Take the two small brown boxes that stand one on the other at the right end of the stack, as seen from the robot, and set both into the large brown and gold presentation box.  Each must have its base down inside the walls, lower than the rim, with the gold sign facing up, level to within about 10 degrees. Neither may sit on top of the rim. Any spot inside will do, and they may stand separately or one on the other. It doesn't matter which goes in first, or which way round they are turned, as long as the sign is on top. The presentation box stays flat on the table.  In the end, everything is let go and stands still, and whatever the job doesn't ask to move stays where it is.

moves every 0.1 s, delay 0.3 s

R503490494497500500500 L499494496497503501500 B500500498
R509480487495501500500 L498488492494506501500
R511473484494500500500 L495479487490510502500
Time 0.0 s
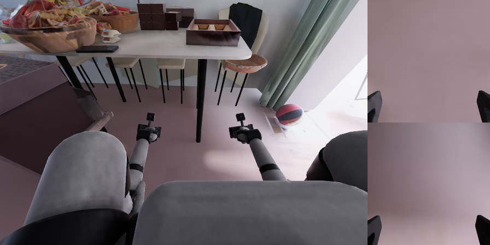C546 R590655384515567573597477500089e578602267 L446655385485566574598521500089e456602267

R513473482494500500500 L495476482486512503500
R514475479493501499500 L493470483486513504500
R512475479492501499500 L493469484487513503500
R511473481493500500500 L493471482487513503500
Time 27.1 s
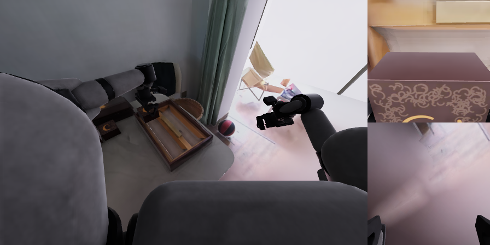C546 R606615358516588545597479507089e605585264 L455608375500600499560499420085e436539296

L499498503
L499498503
L499498503
L499497503
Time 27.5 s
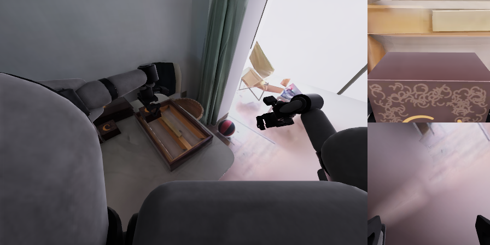C546 R606615358516588545597479507089e605585264 L457609375500600499560499420085e437540297

L500498502
L500498502
L500498501
L500498501
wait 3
L500502499
L499504498
L498506496501499500490
L498507496
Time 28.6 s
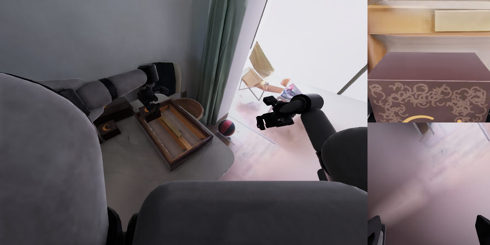C546 R606615358516588545597479507089e605585264 L457608376500600499560500420085e437540297

L497508496
L497509497
L499509498
L499509498
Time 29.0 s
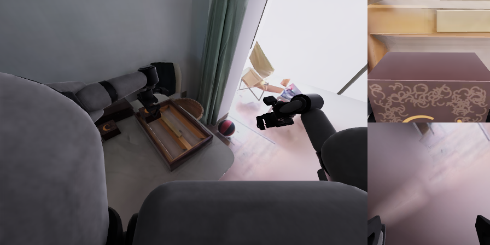C546 R606615358516588545597479507089e605585264 L457610376499600501560502420085e436541297

L500508499
L501509499
L502509499
L501509499
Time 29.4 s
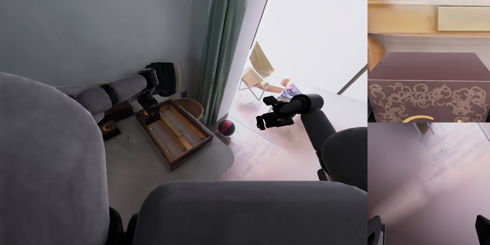C546 R606615358516588545597479507089e605585264 L456613375499600501561502420085e436543296

L501509499
L500508499
L500508499
L500508500
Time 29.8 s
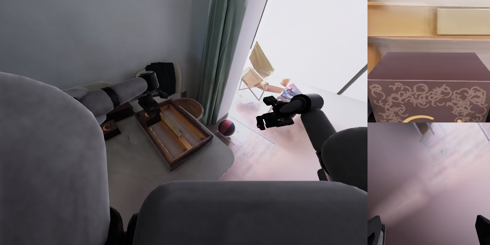C546 R606615358516588545597479507089e605585264 L456616375499600501561501420085e437545297

L501509500
L501509500
L501509499
L500508499
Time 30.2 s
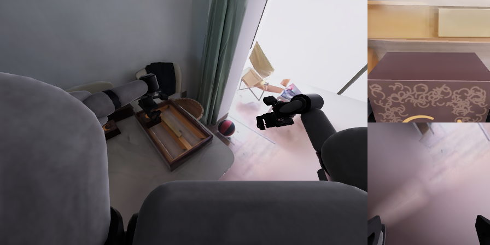C546 R606615358516588545597479507089e605585264 L456619375499600501561501421085e437547297

L500508500
L500509500
L501509500
L501509499
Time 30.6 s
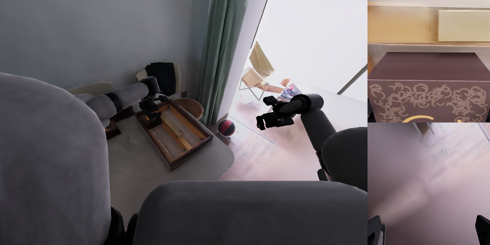C546 R606615358516588545597479507089e605585264 L456622375499600501561501420085e437549297

L501508499
L500508499
L500507500
L501507500
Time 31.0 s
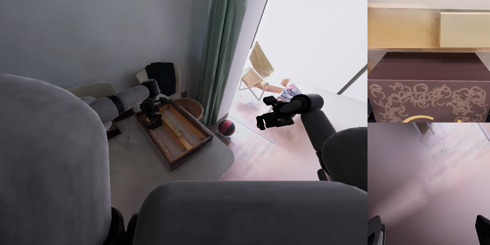C546 R606615358516588545597479507089e605585264 L456625375499600501561501420085e438550297

L501506500
L501506499
L500506499
L500507499
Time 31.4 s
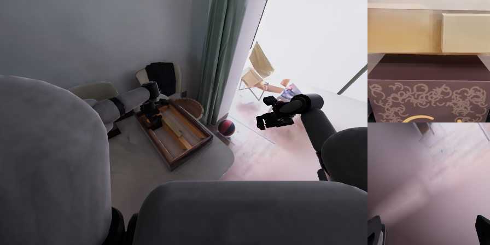C546 R606615358516588545597479507089e605585264 L456627375499600501561501420085e439552297

L500500500500500500490
L500500500
hold
hold
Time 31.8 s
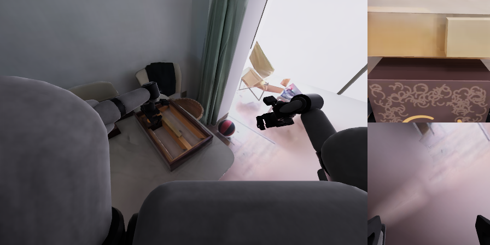C546 R606615358516588545597479507089e605585264 L456628376499600502561502421085e439552297

L500501499500500500514
L500501499500500500506
L500500499500500500505
hold
hold
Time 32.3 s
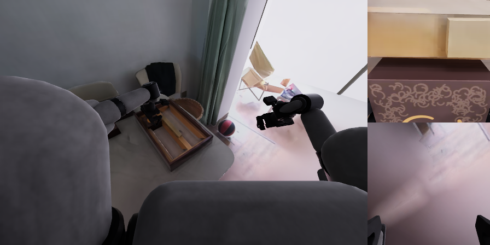C546 R606615358516588545597479507089e605585264 L456628376499600502561502421086e439553297

hold
hold
L500496500
L499493501
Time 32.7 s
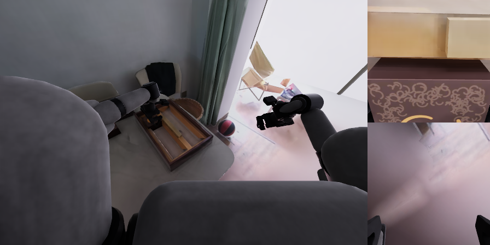C546 R606615358516588545597479507089e605585264 L456628376499600502561502421089e439553297

L499488501
L499485501
L500482500
L500481499
L501475498
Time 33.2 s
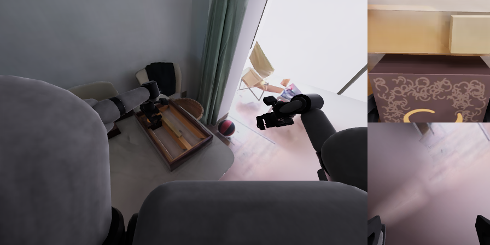C546 R606615358516588545597479507089e605585264 L456626377498600503561503421089e439551297

L501469498
L488466495
L474466491501499501500
L463480488502498502500
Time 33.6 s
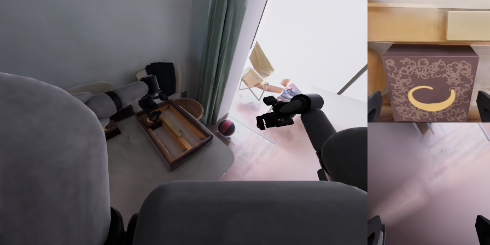C546 R606615358516588545597479507089e605585264 L456618376498600503560503420089e437547296

L462493486502498502500
L467500487502498502500
L467501488502499502500
L467499489502500502500
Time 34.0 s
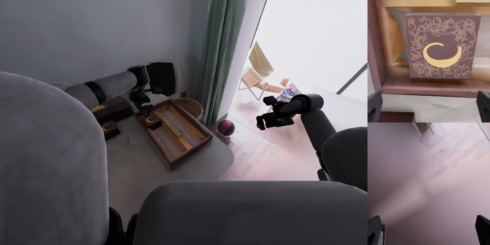C546 R606615358516588545597479507089e605585264 L446608374496600505561507421089e430540292

L467499489502499502500
L467500489502499502500
L467500489502499502500
L469500489502499501500
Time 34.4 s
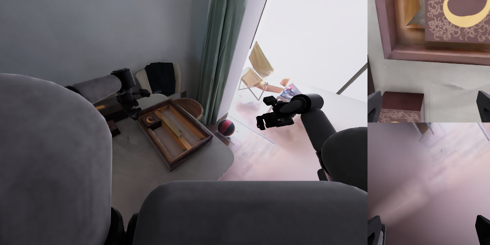C546 R606615358516588545597479507089e605585264 L432608369492599509562512422089e423538284

L468500489503499502500
L469502489503499502500
L471503489502499502500
L482502493
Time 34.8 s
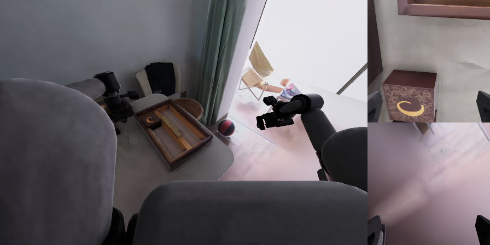C546 R606615358516588545597479507089e605585264 L419608365489599512562516424089e418537277

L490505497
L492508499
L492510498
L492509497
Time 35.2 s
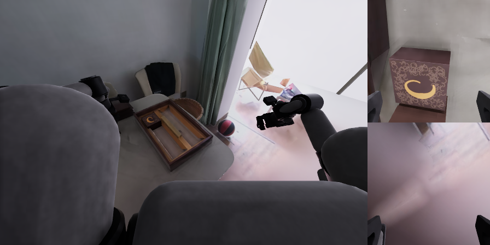C546 R606615358516588545597479507089e605585264 L409609362486598515562520425089e415535273

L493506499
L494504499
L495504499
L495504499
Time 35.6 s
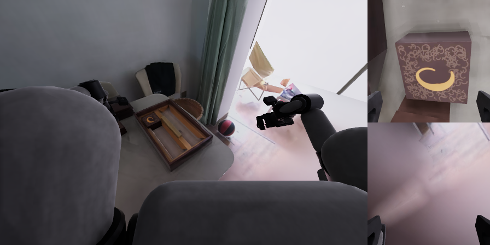C546 R606615358516588545597479507089e605585264 L407613362487598515562520424089e415537272

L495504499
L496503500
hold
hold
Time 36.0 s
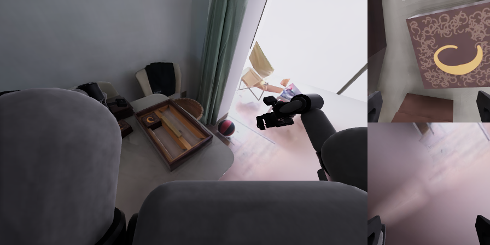C546 R606615358516588545597479507089e605585264 L405615361487598515562520424089e415538272

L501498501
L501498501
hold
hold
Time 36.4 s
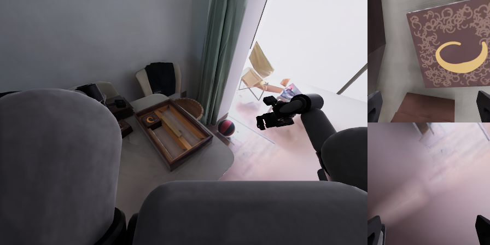C546 R606615358516588545597479507089e605585264 L404616361487598515562520424089e415538272

hold
L512499501500495500500
L520499502500492500500
L523499503501493500500
L520499503501495500500
L515500501500495500500
L513499501500496500500
L512499501500497500500
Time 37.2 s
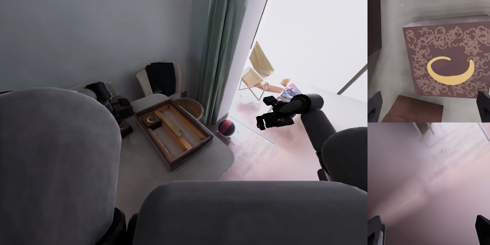C546 R606615358516588545597479507089e605585264 L409616362485598514569521431089e416540274

L509499501500497500500
L509499500500497500500
L509499500500497500500
L509498501500497500500
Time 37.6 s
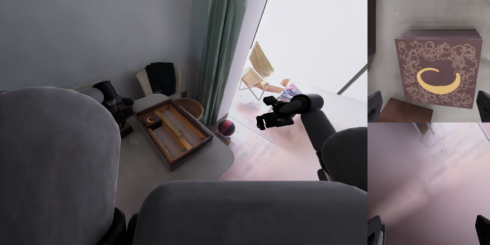C546 R606615358516588545597479507089e605585264 L413616362484598514573521435089e417542276

L506498501
L503497501
L501497501
L500497501
